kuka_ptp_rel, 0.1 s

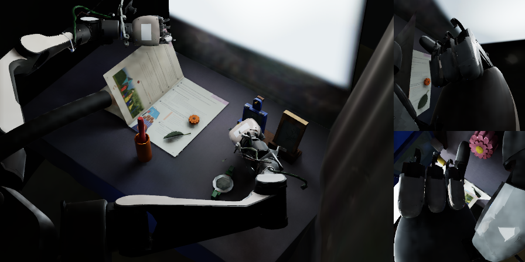R joints -41 -78 93 -33 29 -60, 521 -154 18, -1 10 -100, -64 -77 -7, 47, tips 21 106 76, 23 34 83, 9 71 10, 26 66 -2, 39 65 -17. L joints 39 -72 124 52 -65 55, 648 297 181, 40 -11 -91, 43 -85 30, 27, tips 37 -90 76, 35 -33 80, 25 -66 19, 40 -65 2, 52 -63 -12. Camera -208 -462 1119, 51 36 -79, 58 -82 0

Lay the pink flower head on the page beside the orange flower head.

R: PTP_REL {A1 0.07, A2 0.00, A3 0.01, A4 -0.12, A5 -0.10, A6 0.15}
R: GRIP(54.2)
L: GRIP(25.1)
